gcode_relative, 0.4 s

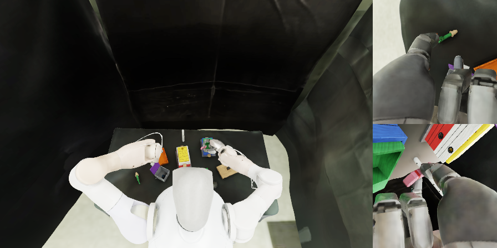R 526 -104 89, 10 71 -70, -99 13 -1, 7, tips -39 -89 194, -39 -102 193, -22 -78 97, -3 -80 91, 16 -85 80. L 356 277 245, 7 77 -63, 49 -58 -65, 44, tips -48 71 197, -46 125 198, -25 78 97, -3 80 93, 15 86 83. Camera -113 10 1352, 56 0 -83, 0 -100 -1

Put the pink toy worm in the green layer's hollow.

T1 G91 G1 X3.0 Y-33.4 Z-12.4 A-0.3 B1.2 C-0.8 S0.0
T2 G91 G1 X0.0 Y0.0 Z0.0 A0.0 B0.0 C0.0 S46.0
